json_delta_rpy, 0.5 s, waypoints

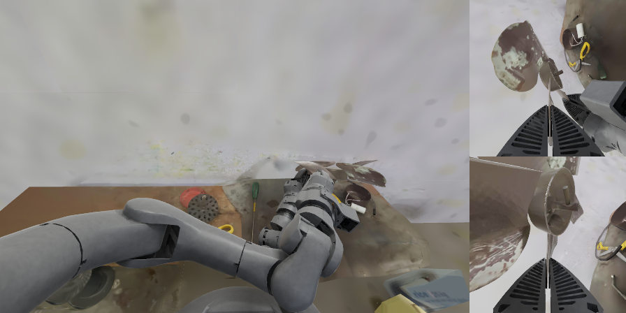R 633 -272 198, 86 -51 9, -18 -46 -87, 4. L 506 -251 288, 86 -43 -27, -11 36 -93, 3. Base. Camera 43 25 690, 81 -1 -58, 0 -100 1

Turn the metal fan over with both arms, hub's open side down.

{"right": {"position": {"x": 0.8, "y": 1.0, "z": 9.0}, "rotation": {"roll": 2.0, "pitch": -1.9, "yaw": -0.3}, "grip": 0.00}, "left": {"position": {"x": -2.2, "y": -1.5, "z": 3.1}, "rotation": {"roll": 2.0, "pitch": -1.5, "yaw": -0.2}, "grip": 0.00}, "base": {"forward": -0.2, "left": -0.1, "turn_left": 0.0}}
